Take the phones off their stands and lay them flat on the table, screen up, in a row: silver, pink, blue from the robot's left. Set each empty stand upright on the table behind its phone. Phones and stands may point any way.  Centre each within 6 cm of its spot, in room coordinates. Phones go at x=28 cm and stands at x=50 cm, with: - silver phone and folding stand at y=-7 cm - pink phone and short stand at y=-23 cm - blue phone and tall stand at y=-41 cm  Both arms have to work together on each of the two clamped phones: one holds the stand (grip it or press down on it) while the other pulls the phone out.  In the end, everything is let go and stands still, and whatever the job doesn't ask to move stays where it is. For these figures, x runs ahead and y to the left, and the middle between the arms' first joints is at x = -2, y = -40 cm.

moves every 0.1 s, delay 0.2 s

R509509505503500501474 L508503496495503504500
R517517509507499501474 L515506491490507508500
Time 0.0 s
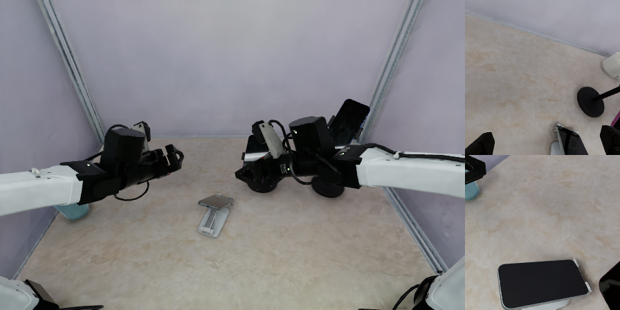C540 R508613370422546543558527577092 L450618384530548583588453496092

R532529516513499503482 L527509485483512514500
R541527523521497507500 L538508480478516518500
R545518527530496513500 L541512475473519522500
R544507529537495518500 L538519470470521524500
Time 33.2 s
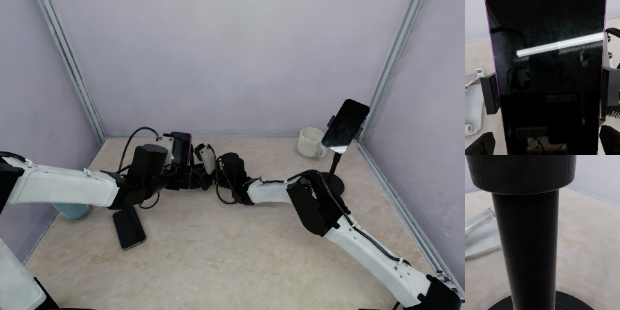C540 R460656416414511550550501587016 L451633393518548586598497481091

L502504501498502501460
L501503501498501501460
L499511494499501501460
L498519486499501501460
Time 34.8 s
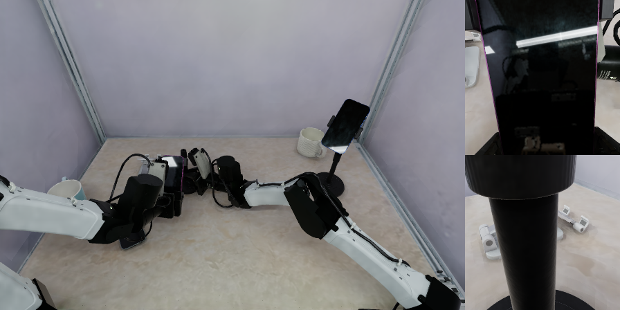C540 R454656408409510541541500591016 L449642373518554582598492484071

R519500526499510500490 L503535457450491508490
R518501525500510499490 L505541455445489507490
R515500521501509498540 L505545450442489506490
R512500516501508498540 L503547444439489505490
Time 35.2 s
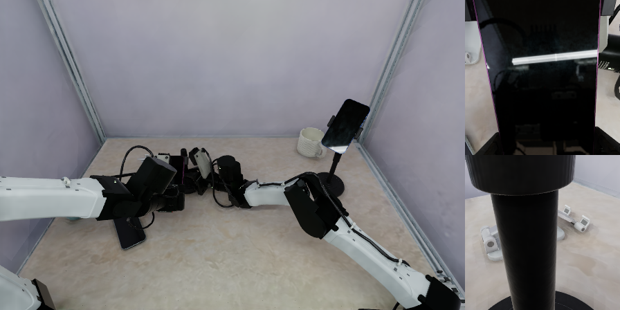C540 R456656410410510542543502590016 L452638372508572569600492497071

R512499515501507498540 L500558441442491504490
R511503511502506496514 L496566441447493505490
R523499504502505495510 L489573442456496506490
R536495497502505494505 L485578441461499506490
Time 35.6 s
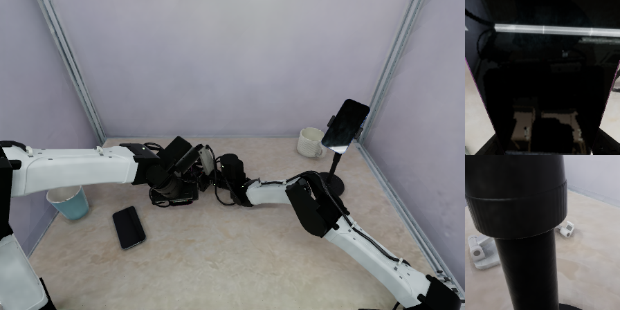C540 R457654412411507545545505589061 L459641372505589546599489510071

R555490489502506493500 L482572441466500507490
R564474485504506495500 L479564445470501507490
R577466487506507496500 L485534468483499505490
R585466489507507497500 L496508488494499500490
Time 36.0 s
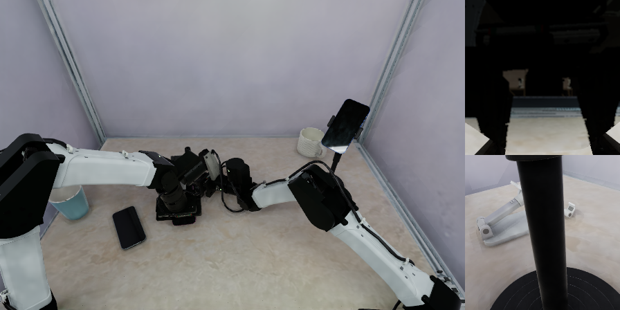C540 R467655405412513545546507588066 L456662360499599517599499513071

R589474486507507496500 L496507489494499500521
R589482483506506495500 L496506489494499500521
R588488480505505494500 L496492487494499500521
R586490477504505493500 L493477487495499502500
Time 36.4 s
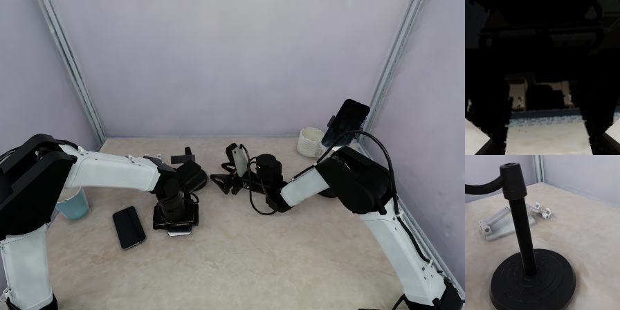C540 R488645401414510550551507586066 L456662360500599516599498513080

R586489476505504493500 L491455484496499502500
R586490475505504492500 L490434483497499501500
R585493474504504492500 L489428481
R585497473503504492500 L484435477497499501500
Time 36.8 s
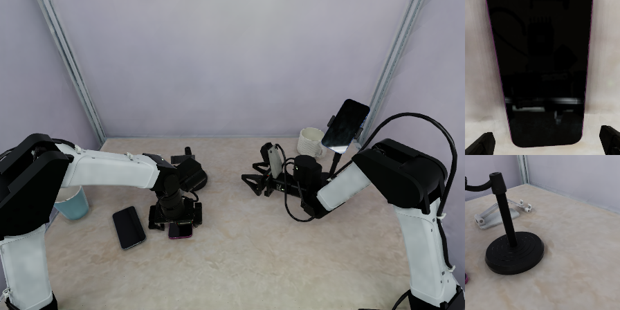C540 R514638395417510555556507583066 L456657359500599514599498513091

R585502474503505492500 L483462476495499503500
R585505474503506493500 L484485477493499505500
R586510479504508495500 L488496481493499505500
R585513481504510496500 L492498486495500504500
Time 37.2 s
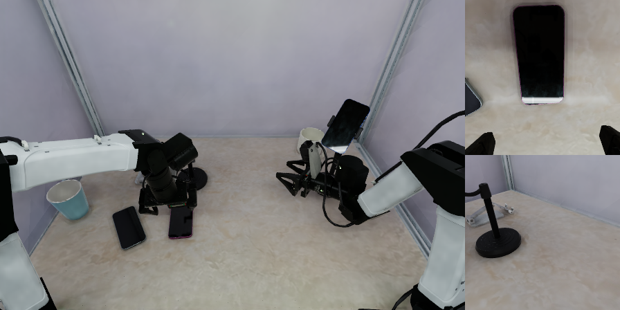C540 R540631389421508561561505579066 L455639357503598517599494514091

R583521492504511497500 L495498488496500503500
R580526501503512497500 L496497490497500502500
R573534514501510495500 L496497490497500502500
R567547523496508494500 L497497490497500502500
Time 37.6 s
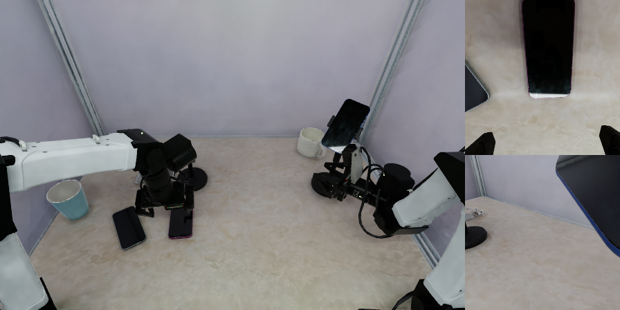C540 R571629389431501572572500569066 L453639356501599515599497514091

R553546526494506493500 L497497490497500502500
R543541526494504492500 L497497490497500502500
R525535513493502493500 L497497490497500502500
R513533503492501494500 L497497490497501502500
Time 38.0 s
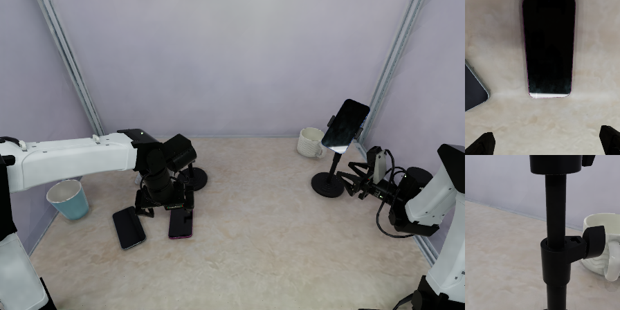C540 R588636397437502578578499563066 L453639356501599515599497515091

R505533496491501496500 L497497492
R504532495491501496500 L498497495
R504531495491502497500 L499497497
R505530496491502497500 L499497497
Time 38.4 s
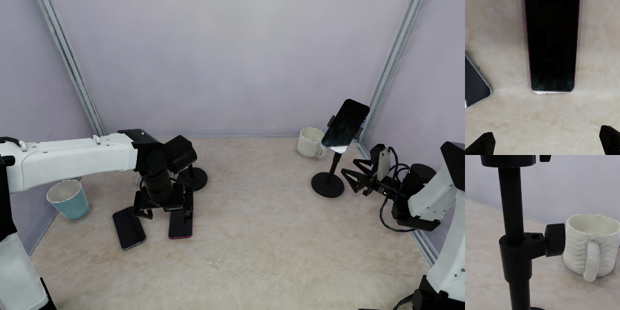C540 R592637400437502578578496563066 L453639354499599513599499514091

R505530496490502497500 L500498497
R505530496490502497500 L500498498
R505530496491502497500 L500498498
R505528496491502497500 L500498498
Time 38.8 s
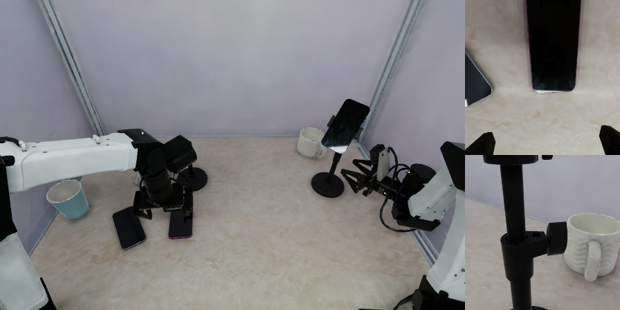C540 R592638400437503578577496563066 L453639354499599512599499514091

R505527496492502497500 L500498498
R505527496492502497500 L500498498
R506527496492503497500 L500498498
R506527497492503497500 L500498498
R505527496492503497500 L500498499
R506527497492503497500 L500498499
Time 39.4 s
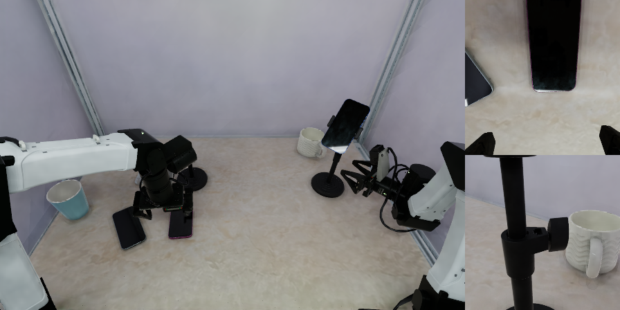C540 R592638399437503577577496563066 L453639354499599512599499514091

R506527497492503497500 L500498500
R506527497492503497500 L500498500
R506527497492503497500
R506527497492503497500
R505526496492502498500
R503523496493502498500
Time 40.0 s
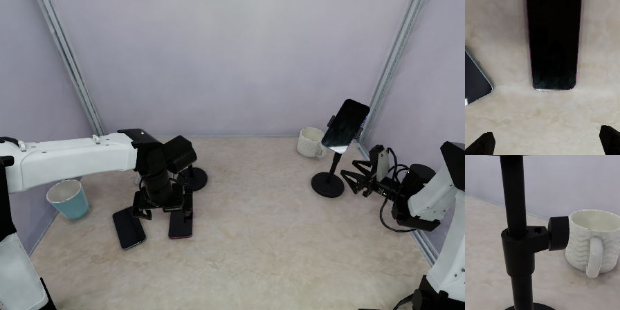C540 R592639399437504577577496563066 L453639353499599512599499514091

R502517496494502499500
R502512497495502499500
R502511497495501500500
R502511497496501500500
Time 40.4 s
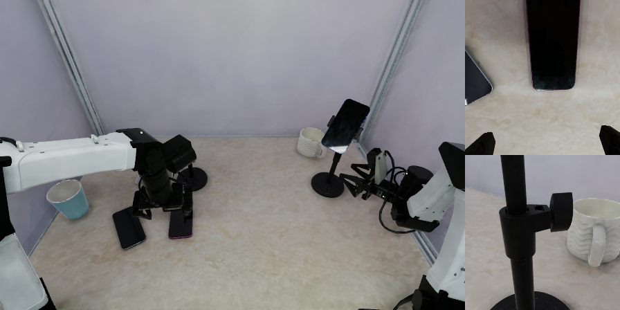C540 R592642399437507577577496564066 L453638353499599512599499514091

R502510497496501500500
R502509497496501500500
R502509497496502500500
R503509497496502500500
R497511506496503500500
R491512515496504501500
R485514523497503501500
R479512528498502501500
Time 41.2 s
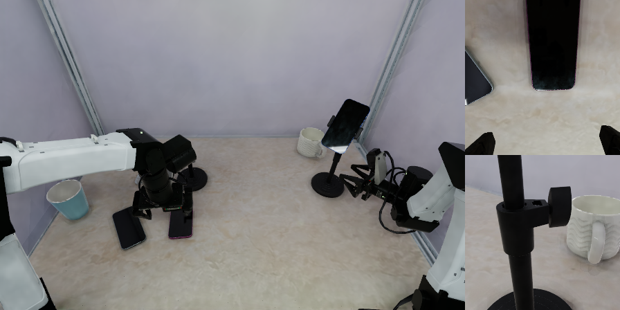C540 R592644400438508578578498562066 L453638353499599512599499514091

R480509527
R483506524499503500500
R490504516499502500460
R494503509499501499460
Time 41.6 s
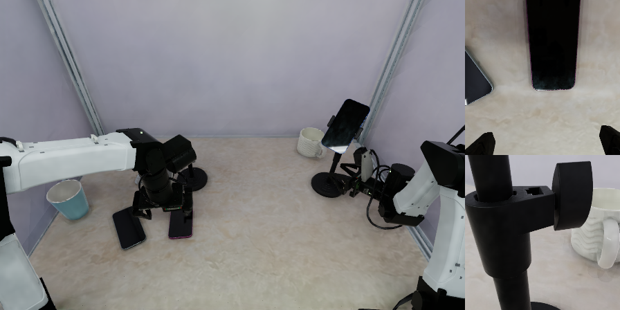C540 R585647407437509577578499563066 L453638353499599512599499514091

R498504504498501500460
R501505503498501500472
R502506504498502500478
R503507504498502500485
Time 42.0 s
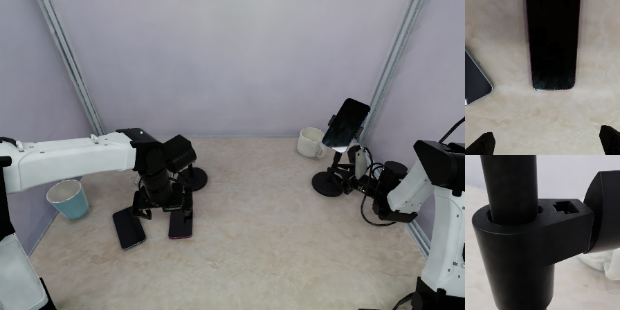C540 R583647409437509577577498564019 L453638353499599512599499514091

R503507504498502500485
R503508503498502500485
R503488504502502499490
R502468505506502499490
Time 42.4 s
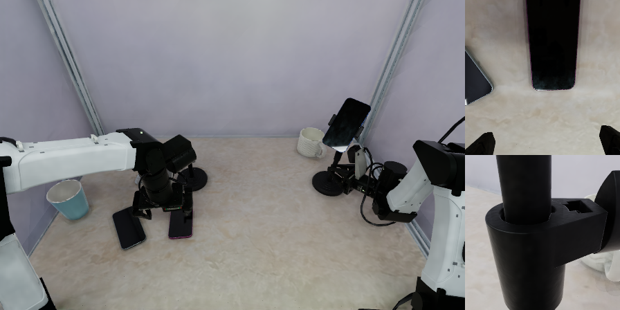C540 R583647409437509577577498564016 L453638353499599512599499514091

R494447503510500498490
R485425501514499498490
R464419502519495498490
R444416504524490499490
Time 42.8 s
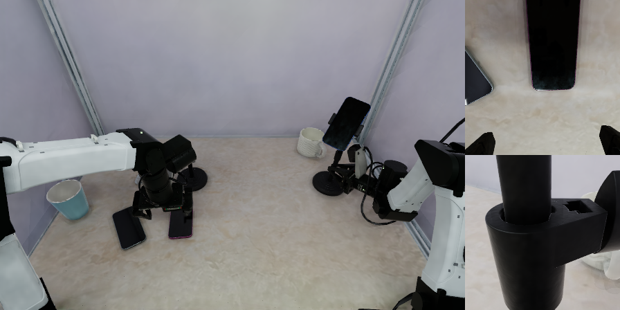C540 R583646409438511577578500563016 L453638353499599512599499514091

R431429507523487500490
R429441513520487501490
R434444518519489502490
R439449522517490503490
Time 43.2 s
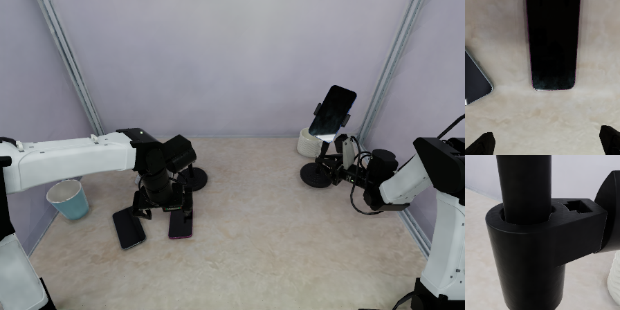C540 R563635409428507569569495572016 L453638353499599512599499514091

R440456521514491503490
R439459520512490504490
R437458518512490504490
R435454517512490505490
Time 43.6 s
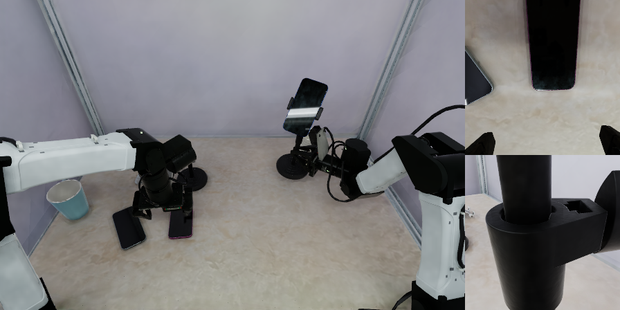C540 R544632414420504560559492580016 L453638353499599512599499514091

R434451515513491505490
R434449514513491506490
R434447513513492507490
R435447512512492507490
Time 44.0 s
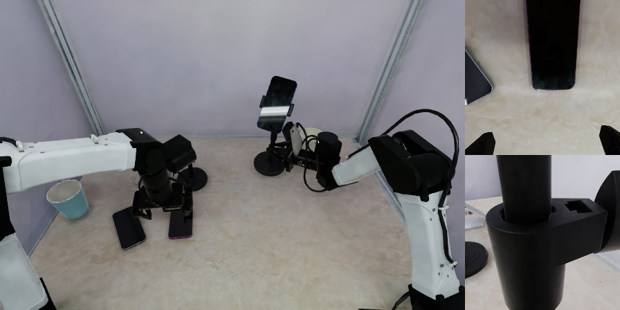C540 R523632418413504550549492587016 L453638353499599512599499514091

R440453510512494507490 L509490509507502500500
R444458509511495508490 L519481518513504500500
R461474508510497507490 L533465532524508501500
R476488508508499506490 L541454544532510502500
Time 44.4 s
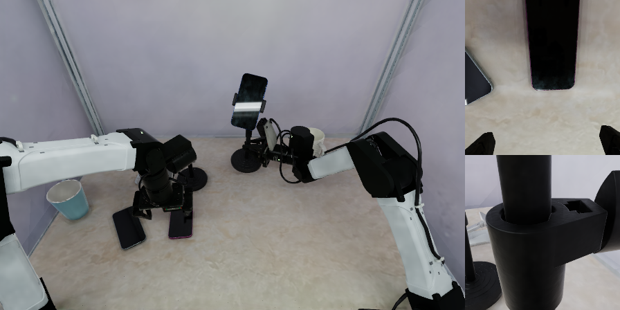C540 R506632420409503542542491590016 L453638354500599513599498513091

R491502507505501504490 L543452551537511505500
R498507508503502503490 L543454556540511506500
R499498508503503503490 L542454558542511507500
R500490508503502503490 L543451560543510507500
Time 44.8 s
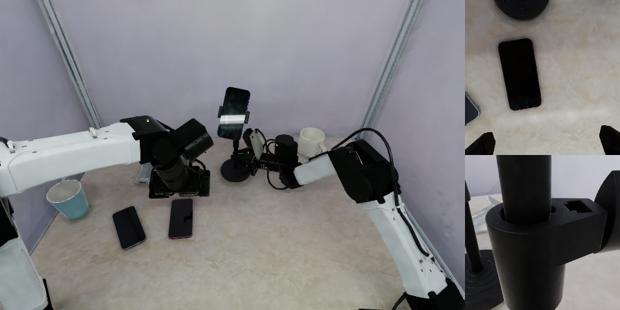C540 R498647420409509540540497592016 L468622364505590543600495499091

R500499505501502500490 L546445561544510506500
R501508504498502499490 L549441562545511504500
R501506503 L543446556541509504500
R501504503 L537450549536507503500
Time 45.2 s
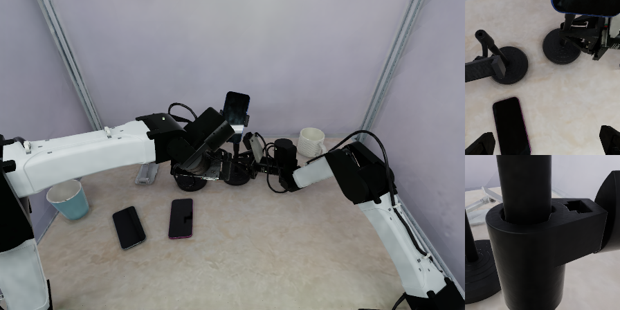C540 R498647420409509540540498592016 L482610377510570571599501485091

R501505503 L525462535526504502500
R501505503 L516473524518501500500
R501505503 L508482515512499500500
R501505503 L505488511508498499500
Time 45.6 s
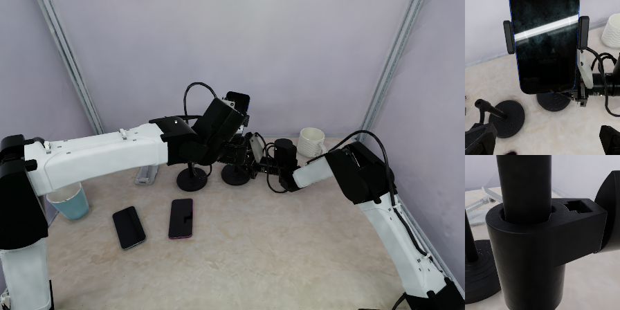C540 R498647420409509540540498592016 L490601386514552584597508478091

R501505503 L504492509506498499500
R501505503 L503494508505498499500
R501505503 L503495507505498499500
R501504503 L503495507505498499500
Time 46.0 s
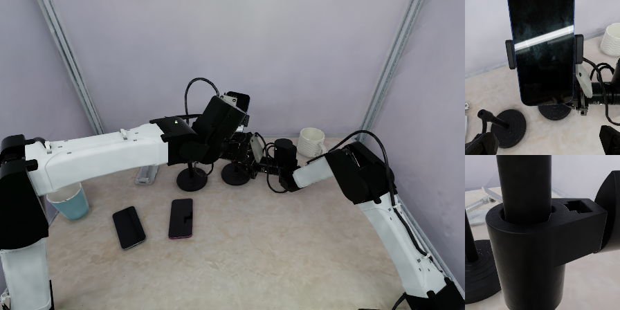C540 R498647420409509540540498592016 L490599388515548587597510478091

R501504503 L503495507504498499500
R501504502 L503496507504498499500
R501504502 L502497507504498500500
R501504502 L502496507504498500500
